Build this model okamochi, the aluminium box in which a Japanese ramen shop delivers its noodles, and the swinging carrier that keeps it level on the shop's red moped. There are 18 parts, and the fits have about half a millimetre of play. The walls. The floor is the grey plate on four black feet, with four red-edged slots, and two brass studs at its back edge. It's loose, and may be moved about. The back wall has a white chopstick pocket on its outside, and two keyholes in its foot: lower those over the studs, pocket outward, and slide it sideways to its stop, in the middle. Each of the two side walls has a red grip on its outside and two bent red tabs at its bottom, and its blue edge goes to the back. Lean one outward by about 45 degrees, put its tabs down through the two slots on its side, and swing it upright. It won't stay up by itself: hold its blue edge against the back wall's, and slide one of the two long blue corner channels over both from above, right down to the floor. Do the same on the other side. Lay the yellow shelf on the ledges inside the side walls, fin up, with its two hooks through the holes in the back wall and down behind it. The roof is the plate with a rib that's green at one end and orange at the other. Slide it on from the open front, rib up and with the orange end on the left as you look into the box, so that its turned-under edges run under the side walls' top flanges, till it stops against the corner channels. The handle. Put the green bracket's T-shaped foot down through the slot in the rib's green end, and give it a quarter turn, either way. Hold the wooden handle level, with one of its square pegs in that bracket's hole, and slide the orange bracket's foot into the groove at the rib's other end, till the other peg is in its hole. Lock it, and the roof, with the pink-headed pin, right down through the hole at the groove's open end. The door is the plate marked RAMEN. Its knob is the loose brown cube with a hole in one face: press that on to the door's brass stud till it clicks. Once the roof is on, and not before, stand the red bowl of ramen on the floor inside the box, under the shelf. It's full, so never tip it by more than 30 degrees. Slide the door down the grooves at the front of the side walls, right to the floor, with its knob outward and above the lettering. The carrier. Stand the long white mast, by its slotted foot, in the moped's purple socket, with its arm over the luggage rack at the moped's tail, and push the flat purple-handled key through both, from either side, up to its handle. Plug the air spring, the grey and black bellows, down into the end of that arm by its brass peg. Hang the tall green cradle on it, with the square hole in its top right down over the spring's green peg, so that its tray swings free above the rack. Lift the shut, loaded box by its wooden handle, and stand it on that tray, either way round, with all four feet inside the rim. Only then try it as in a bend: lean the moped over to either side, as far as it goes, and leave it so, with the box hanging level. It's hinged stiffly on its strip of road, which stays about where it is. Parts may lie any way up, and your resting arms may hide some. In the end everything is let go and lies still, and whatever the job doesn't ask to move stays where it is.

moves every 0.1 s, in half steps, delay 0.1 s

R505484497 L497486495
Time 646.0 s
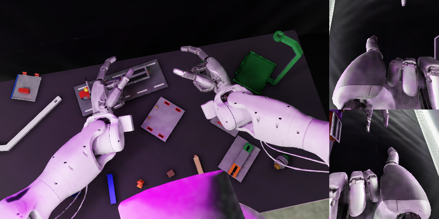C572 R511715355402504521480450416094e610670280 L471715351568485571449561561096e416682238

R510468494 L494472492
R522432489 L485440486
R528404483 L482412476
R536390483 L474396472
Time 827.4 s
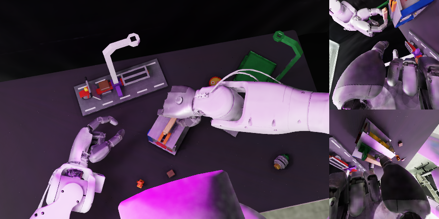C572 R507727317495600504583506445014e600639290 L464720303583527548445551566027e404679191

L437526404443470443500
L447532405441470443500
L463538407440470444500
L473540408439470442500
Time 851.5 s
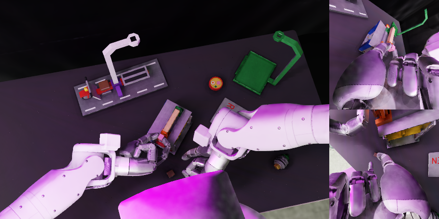C572 R516736284423563510500484599027e603640289 L498724301554521581584489447012e404674223

L500510500
L502508501
L501506502
L501508502
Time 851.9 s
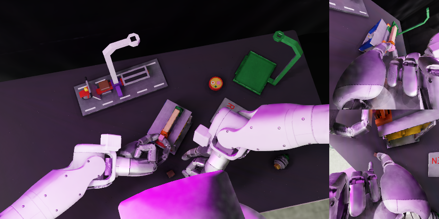C572 R516736284423563510500484599028e603640289 L498726302554521581584489447012e405675224

L500512500
L500514500
L500516500
L500514500
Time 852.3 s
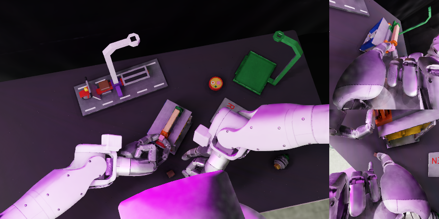C572 R516736284423563510500484599028e603640289 L498729302554521581584489447012e405676224

L500512500
L500506500
hold
hold
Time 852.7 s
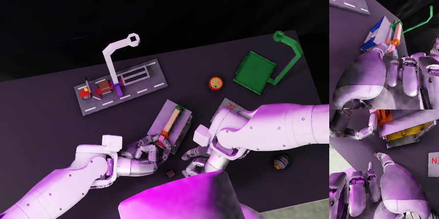C572 R516736284423563510500484599028e603640289 L498730302554521581584488447012e406677225

hold
L500502500500500500514
hold
hold
L500500500500500500491
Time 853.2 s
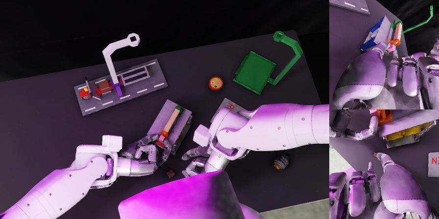C572 R516736284423563510500484599028e603640289 L498731302554521581584488447021e406677225

L500500500500500500490
L500500500500500500495
hold
hold
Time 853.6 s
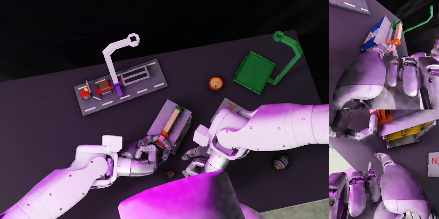C572 R516736284423563510500484599028e603640289 L498731302554521581584488447013e406677225

hold
L498494499500500500520
L497490497500500500520
L496494499500500500510
hold
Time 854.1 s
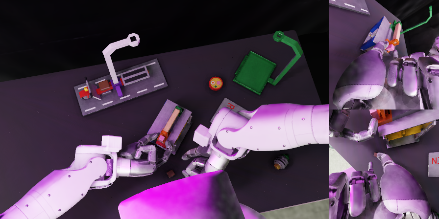C572 R516736284423563510500484599028e604640289 L498730302554521581584488447029e405676224

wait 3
R508504517501508502500 L496496493
R514508531503516505500 L491494487
R533516563503534513500 L482494476
R548524590503550519500e547516471 L476492467
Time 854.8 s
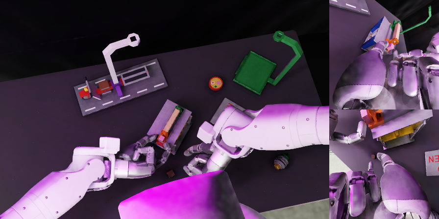C572 R519738292421558522514483597028e608642286 L496728299555521581584489447029e404675222

R560530607502558521512e548524469 L481494472
R560530614502562521512 L488496482
R562530614504564522520 L494498492
R562530614504562524515
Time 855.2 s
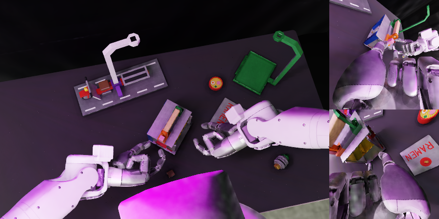C572 R531744316432544558559486580045e616650281 L493727295554521581584489447029e402673218

R563532612504562524516e519560476
R561532610504562522511e512566478
R555528594501554519506
R541522578502542517500
